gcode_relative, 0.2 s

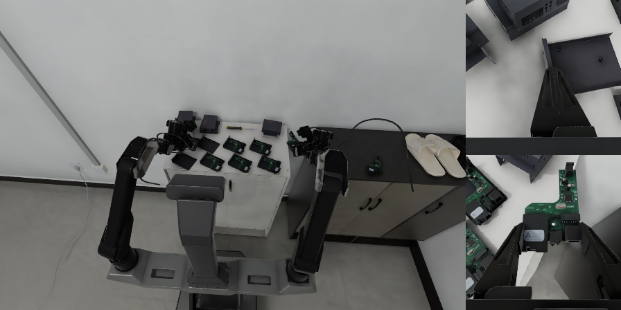R 496 -342 81, 76 32 -57, 39 -92 -1, 59. L 536 119 36, 65 -48 -59, -59 -81 0, 0. Camera -218 -93 934, 60 3 -80, 6 -100 0

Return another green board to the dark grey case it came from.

T1 G91 G1 X-2.4 Y55.8 Z-0.5 A0.0 B0.0 C6.8 S43.7
